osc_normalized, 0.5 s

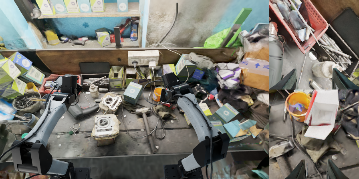R 355 -241 212, 43 -9 -90, -21 -98 0, 28. L 424 307 224, 70 26 -66, 64 -64 43, 43. Camera -98 -24 965, 57 -3 -82, -3 -100 1

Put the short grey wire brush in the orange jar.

[0.203, 0.250, -0.217, -0.002, -0.024, -0.101, 0.45, -0.007, -0.195, 0.074, -0.204, 0.036, -0.201, 0.09]
